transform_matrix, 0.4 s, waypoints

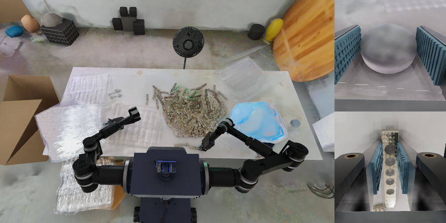R 278 -275 20, -6 19 -98, -99 14 9, 15. L 439 528 19, 0 87 -49, 100 0 0, 55. Camera -132 5 1381, 47 0 -88, 2 -100 1
right matrix: -0.158 -0.986 -0.060 0.278 -0.972 0.144 0.187 -0.275 -0.176 0.088 -0.981 0.020; gripper: 0.015
left matrix: -0.002 1.000 -0.002 0.439 0.486 0.003 0.874 0.528 0.874 0.000 -0.486 0.019; gripper: 0.055

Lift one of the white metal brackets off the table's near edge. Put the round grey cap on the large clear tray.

right matrix: -0.160 -0.985 -0.061 0.278 -0.972 0.146 0.187 -0.275 -0.175 0.089 -0.981 0.020; gripper: 0.011
left matrix: 0.013 1.000 0.020 0.443 0.485 -0.024 0.874 0.508 0.875 -0.002 -0.485 0.032; gripper: 0.051
